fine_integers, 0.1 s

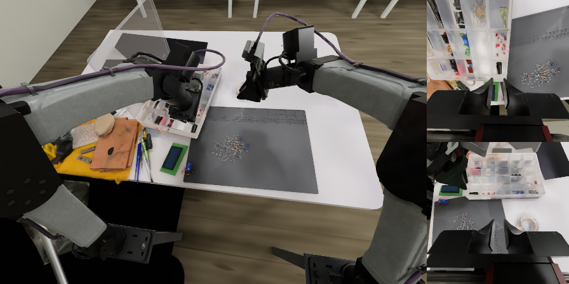R 472 -7 123, 16 89 -43, 98 -18 0, 22. L 379 156 83, 40 -6 -92, -17 -99 -1, 25. Camera 62 2 564, 45 12 -89, 13 -99 -7
47180,-651,12344,-16880,-14088,-10654,2215,37876,15614,8332,30395,-2654,6370,2509

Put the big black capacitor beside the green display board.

47156,-658,12325,-16892,-14063,-10653,2162,37996,15553,7309,30438,-2661,6297,2570
